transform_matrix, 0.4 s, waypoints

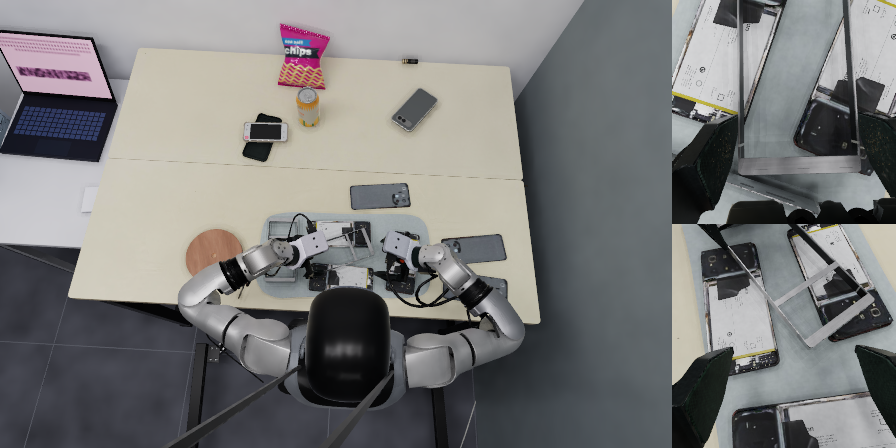R 242 -75 76, 13 73 -68, 98 -21 -4, 80. L 237 81 48, 22 -53 -82, -92 -40 1, 75. Camera -22 26 1009, 34 1 -94, 7 -100 1
right matrix: 0.167 0.977 0.130 0.242 0.656 -0.208 0.725 -0.075 0.736 -0.036 -0.676 0.076; gripper: 0.080
left matrix: 0.333 -0.918 0.216 0.237 -0.752 -0.396 -0.527 0.081 0.570 0.013 -0.822 0.048; gripper: 0.075

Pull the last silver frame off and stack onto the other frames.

right matrix: 0.524 0.742 0.419 0.224 0.512 -0.667 0.541 -0.096 0.681 -0.068 -0.729 0.064; gripper: 0.082
left matrix: 0.640 -0.628 0.442 0.223 -0.508 -0.778 -0.370 0.115 0.577 0.012 -0.817 0.055; gripper: 0.063
